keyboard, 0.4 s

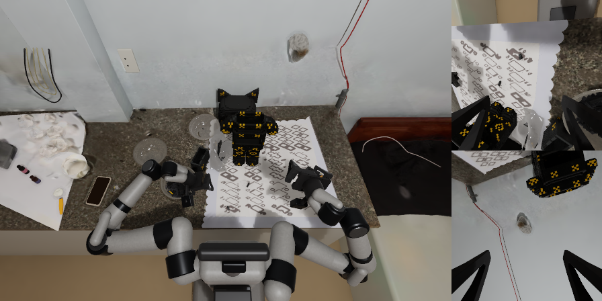R 260 716 399, -1 36 93, -96 -27 9, 89. L -97 960 418, 47 88 -7, -88 47 0, 89. Camera 1140, 0 84 54, 100 0 0

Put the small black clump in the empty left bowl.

L> d11 f12 s23 k5 e3 l1
